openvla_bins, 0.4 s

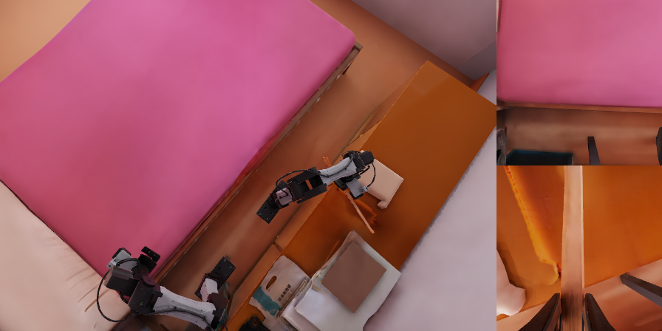R 441 100 1265, 20 57 80, -86 49 -13, 17. L -399 346 1003, -41 -12 91, 61 -77 18, 98. Camera 1728, 0 -19 -98

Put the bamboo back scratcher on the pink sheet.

139 66 155 135 107 64 0 128 128 128 128 128 128 255
